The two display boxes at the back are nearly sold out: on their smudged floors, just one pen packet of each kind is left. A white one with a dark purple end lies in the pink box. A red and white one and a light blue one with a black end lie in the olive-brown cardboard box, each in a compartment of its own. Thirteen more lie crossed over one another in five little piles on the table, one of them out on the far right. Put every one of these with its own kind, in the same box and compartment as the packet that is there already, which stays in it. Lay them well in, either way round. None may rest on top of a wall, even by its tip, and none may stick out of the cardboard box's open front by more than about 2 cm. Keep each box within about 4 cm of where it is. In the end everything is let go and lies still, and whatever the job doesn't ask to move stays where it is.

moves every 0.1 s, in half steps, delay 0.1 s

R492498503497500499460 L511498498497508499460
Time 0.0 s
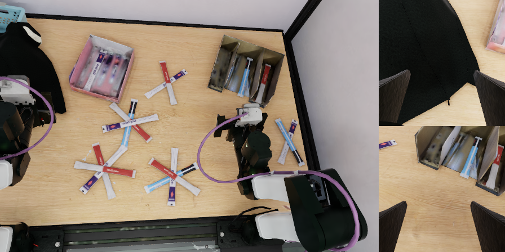C566 R564691343492521598599491510089 L416689342482533593598509516089

R486496507493498500460 L522496497494516499460
R449488524477494498471 L567492492483548497470
R416474547466492499500 L610484489476578497500
R376470566448490498500 L658476488466610499500
R364496562429492495500 L687474488461628502500
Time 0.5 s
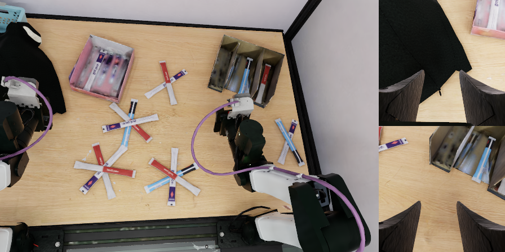C566 R554688349486529595598491517049 L424690339501542591600509495049

R365534550410496488500 L706490473453640510500
R370568536397496482500 L711510455448644516500
R389590517400498480500 L695548439446638524500
R402594505408500482500 L678568431450630526500
R440588482430500485500 L624570434463598520500
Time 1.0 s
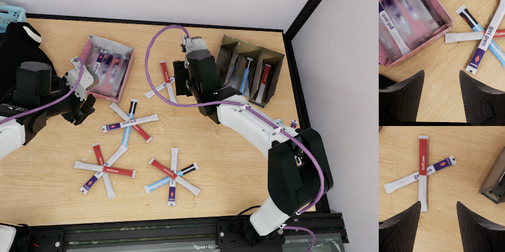C566 R523686368482565574596497527049 L460688340556564553565507424049

R466574470447500490500 L578558443473568513500
R493546461467502493500 L533528459484538506500
R499516474482502498500 L514500481494520499500
R493496490491502501500 L513484494498512494500
R489490498 L515482497500510493500
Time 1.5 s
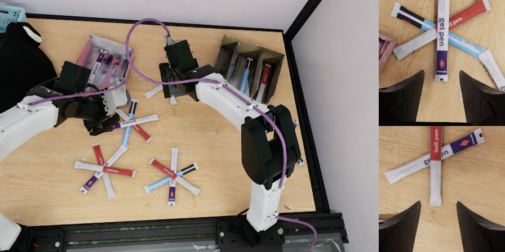C566 R518698365487583554596498527049 L472699331561576522534499406049

R488490501 L515482497499508491500
R490494499 L516482499499508491500
R492498498 L513484501498506494500
R493500497 L509490499
R494502499 L503498498
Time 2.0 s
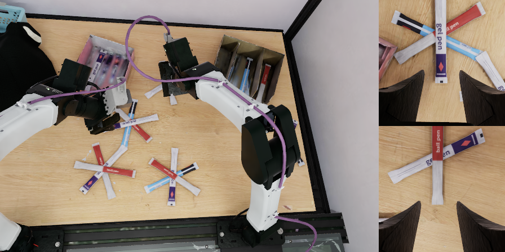C566 R517697365486583553596499527049 L473697331564574520531499405049

L501504494
L499506496
L499504498
L498504501
L498504501
hold
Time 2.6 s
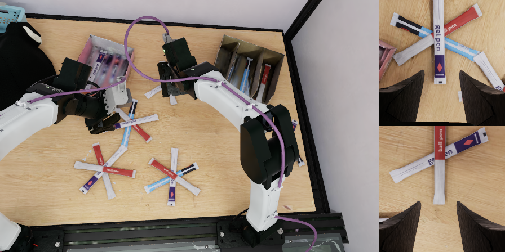C566 R517697364486584553596499527049 L474696331565574519530498405049

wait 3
R501512504 L498512504
R499526506 L499526506502496499500
R498544508 L501542509
R498558511503500501500 L502556511
R501564509 L502562506
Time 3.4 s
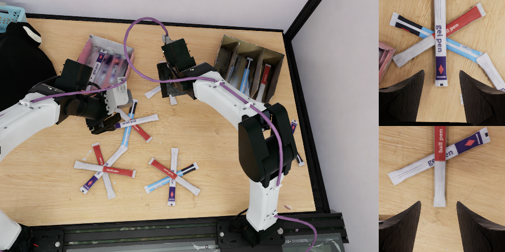C566 R516699365486584552596499527049 L474698332565574519530498405049

R502566503 L499562503
R504554502 L499548503
R504544502 L499534503504494499500
R504528502 L499520503504496499500
R506520501 L498514501
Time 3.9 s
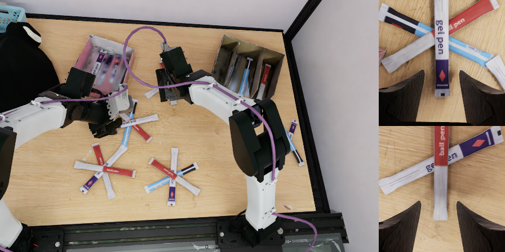C566 R516708366486584553596499527049 L474708332565574519531497405049

R506516498 L496510501
R508516497 L494512499
R508518494 L495512496
R508516494 L495512496
R506510498 L495512496
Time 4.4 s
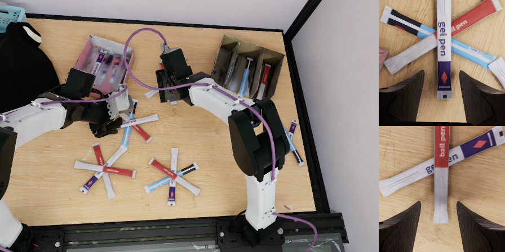C566 R516710366486583553596499527049 L474708333565573520531499405049

R504502502 L496510498
L496506501
hold
hold
hold
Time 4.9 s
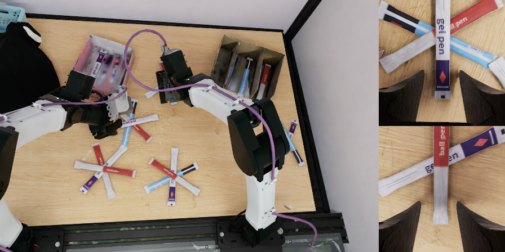C566 R516710366485583554596500527049 L474710332565573521532498405049

hold
hold
R500500500500500500485
R501500502500500500485
R501502502500500500464 L501500497500500500485
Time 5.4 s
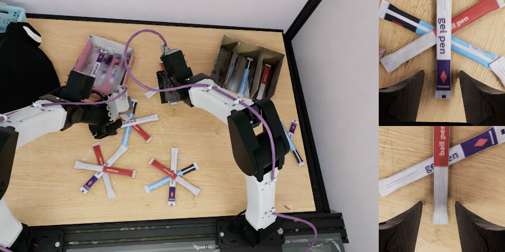C566 R516710366485583554596500527040 L474710333564574521532499405049

R498502501500500500474 L502500496500500500485
R498502501500500500482 L502500496500500500464
R500500500500500500493 L500498500500500500474
R501492502500500500493 L500498500500500500483
R501482502500500500492 L500498500500500500492
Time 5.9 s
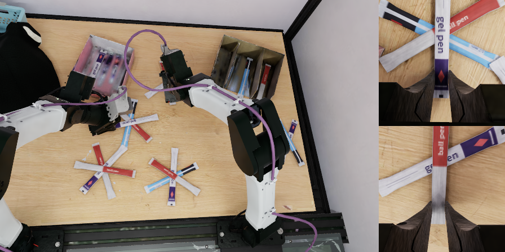C566 R516710366485583554596499527017 L474710332564574521533498405017

R510444501501502502490 L500484500500500500492
R520408501501506502490 L500472500500500500492
R560368500498514504490 L488428501500488500490
R596330503498522508490 L477384501498476501490
R635304508502532513490 L451342516501446502490
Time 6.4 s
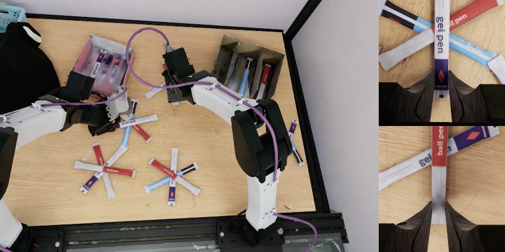C566 R520706365488585551597499525017 L473709331563575521534497406017

R658300505502538513490 L430318535504420502490
R664324494497540514490 L412348578501394502490
R661350481493540514490 L402392609497376502490
R659400471489538517490 L413446643491374501490
R656432468489538517490 L425482661489378502490
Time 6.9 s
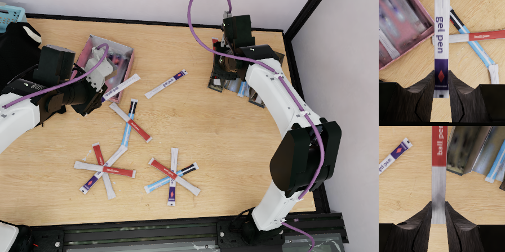C566 R552677370497584555600504499017 L463682343545574550574500433017

R655454469492538517490 L442510633489406502490
R651462474495536518490 L451518593494430502490
R633462479499532517490 L461518543498456501490
R616458483504528517490 L471512524503474501490
R572466488506518513490 L480504523507484500490
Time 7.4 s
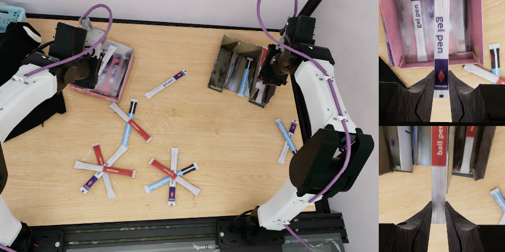C566 R586675366504588548595511471017 L457687361518579559596499472017

R537474494507510510490 L484506523507490500490
R506488498507502507490 L485506520507492500490
R491500501506498506490 L485506517506494501490
R491506501508498504490 L484502516506494501490
R492504503507498503490 L485498517506494501490
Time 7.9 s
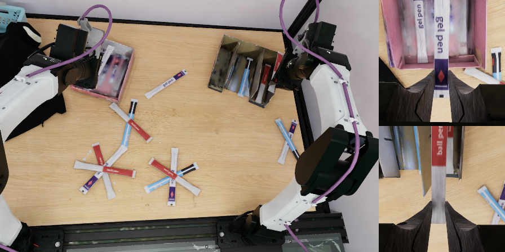C566 R594676365505588547592514465017 L457689362517578560597498475017

R494492506509498503490 L484498516506494501490
R496480508511498502490 L486498514506494501490
R496478508508500502490 L487498513504494502490
R495478503508500502490 L491498508
R495476503508500502490 L496498505
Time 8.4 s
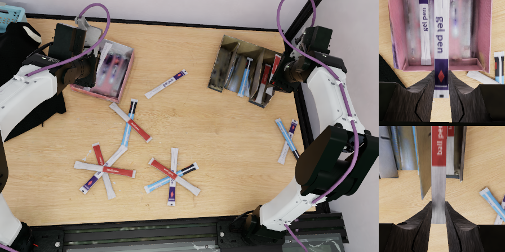C566 R593680365504588547593515465017 L455689364515577561597499477017

R497476502508500502490 L499496503
R496478501507500503490 L502494503
R497478499 L502494503
R497480499 L502494503
R497488499 L501494502
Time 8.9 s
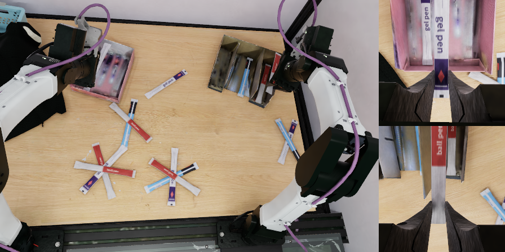C566 R593678365503587549593516466017 L455689364514578561598500478017

R498496501 L501494502
L501494502
L501494502
L501494502
L501494502
L501494502
L501494502
L501494502
L501496502
L501496502
hold
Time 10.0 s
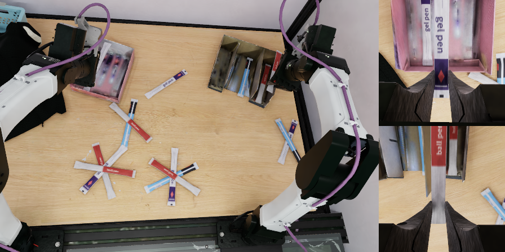C566 R593677365503586551592517466017 L455689364514577562598500478017

hold
hold
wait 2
R502514503496500501490 L499518506494500502490
R502526506489500502490 L497534514489500502490
R504540514488500503490 L496552529481500503490
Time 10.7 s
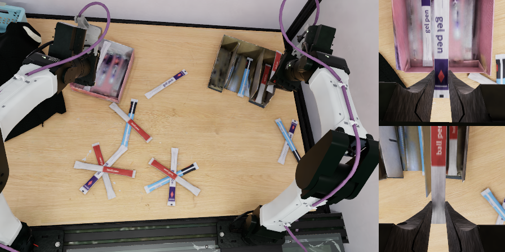C566 R593677365503586550592517466017 L455688365514577562598500478017

R507548517483500504490 L493570533471500507490
R506552516483498504490 L493578526473500506490
R508552516484500506490 L497576514479502504490
R508552516484500506490 L497572492489502502490
R511552517484500506490 L496574483496502501490
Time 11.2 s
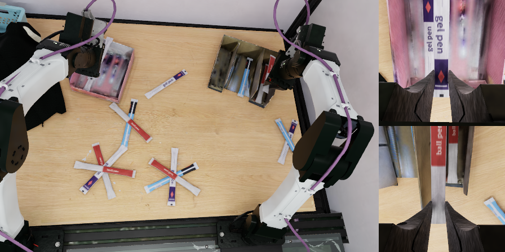C566 R593686370501590544592516465017 L455696375512581557598500480018

R511550517484498506490 L496576479502502499490
R509548513483498507490 L495578474504502499490
R508542509484498506490 L494564473503504501490
R506536506486498504490 L494548473500504500490
R506528498488498503490 L497530478
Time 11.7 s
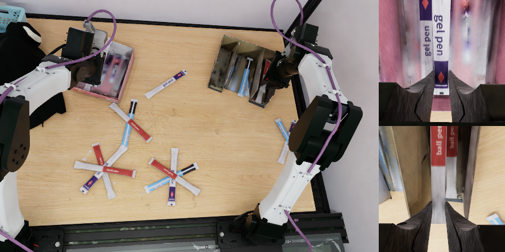C566 R595697375498593536591516463017 L455705374513578561598500480018

R505520497491498501490 L497520481
R503510493494498502490 L497516478496502501514
R503504491 L497516478496502501510
R503502491496498501514 L497516478496502501508
R503502491496498501508 L498512482
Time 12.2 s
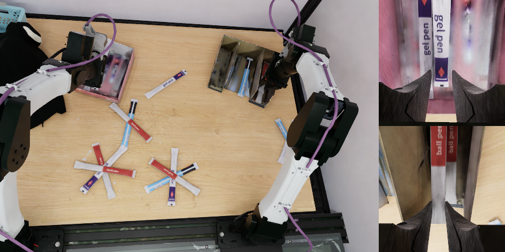C566 R595700376498594533591516462017 L455707374513578562598500480027

R503502491496498501506 L504494488500504500500
R503502491 L511474495502506499500
R503494493 L537434494502516499518
R501486494 L562396492503524498518
R501458497498498501514 L595360494506536498517
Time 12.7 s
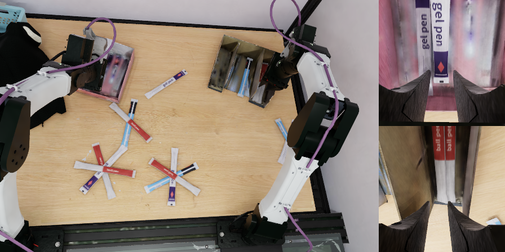C566 R596699376498595532591515462024 L455708371513579559598500478037

R498434497498498501514 L620334499509544496505
R497412492498498501521 L631364491507550496500
R494404487497496499511 L627410478501550497500
R476406456494486499508 L618470467496548501500
R457408428495474496500 L616510465492548503500
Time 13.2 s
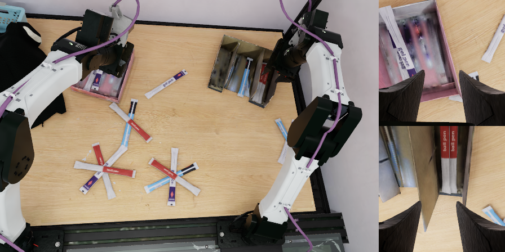C566 R596685378498593536592516463048 L476683373531573561589500455048

R423418385498456494500 L618558474494548502500
R397408360506440491500 L618600481494550502500
R375418345516428492500 L609628483494546502500
R374434355525422491500 L606630489497544499500
R380468361526422492500 L584598497502534496500
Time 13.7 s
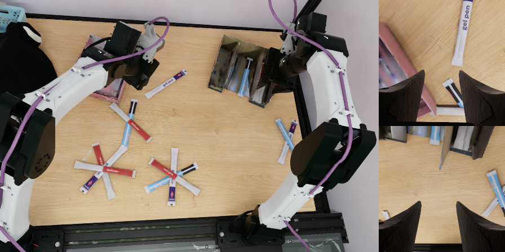C566 R582672355491595531599513489048 L494695369543576548575499433048

R388488368526424492500 L563568501506524494500
R388512373528424496500 L544540504507516493500
R388528373528424498500 L531530506506510494500
R387564371529426500500 L522538500502508496500
R387590374528428503500 L517548493497506499500
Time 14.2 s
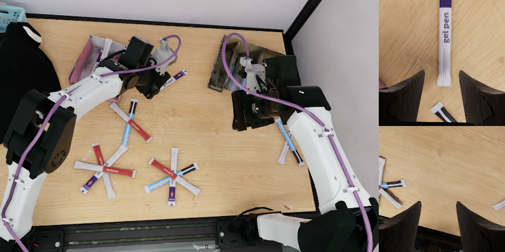C566 R563672327480592534594509532048 L502704369550574545567500426048

R387612374528428505500 L514550488494506499500
R387618378530430509500 L513548487493506500500
R394612395531438513500 L513540487494506499500
R400606408530446516500 L513536487496506501500
R425580449526470514500 L513534487496506501500
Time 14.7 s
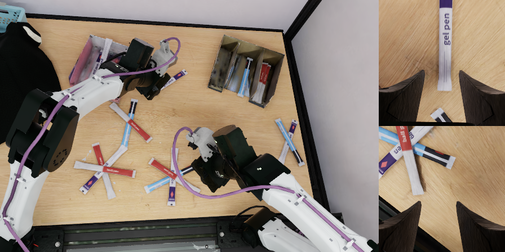C566 R541697293462589525562505578048 L503707369550573546567500426048

R443558483522488514500 L511532488496506501500
R462532516520502515500 L511532488494506502500
R475526524516508513500 L513532487494506502500
R485524517513506508500 L510530486494504502500
R491524511509506506500 L508518490
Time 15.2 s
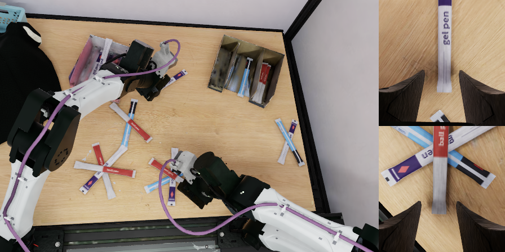C566 R533708287455585526552502585048 L503709369550574544566500425048

R494520509508504504500 L505504497
R496518508508504504500 L505502497
R497512507507504503500 L502502496
R499510506507504503500 L501502497
R499510503504504502500
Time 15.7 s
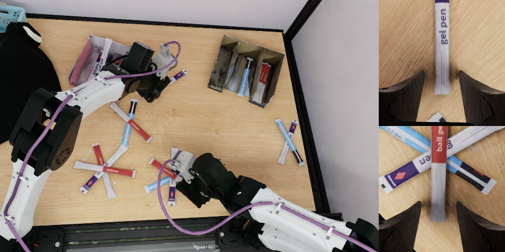C566 R532710288453584527552501585048 L503710369551574544566499425048

R501510502504504502500
R503510501
R503508501
hold
hold
